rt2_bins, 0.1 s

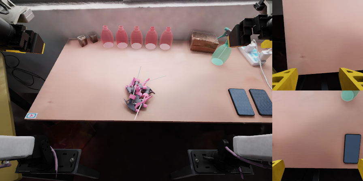R 276 -349 312, 47 2 -88, 1 -100 -2, 94. L 271 327 291, 43 -3 -90, -8 -100 0, 51. Camera -80 -6 558, 59 0 -81, 0 -100 0

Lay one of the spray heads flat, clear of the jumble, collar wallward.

0 128 128 128 128 128 128 0 128 122 125 128 127 126 132
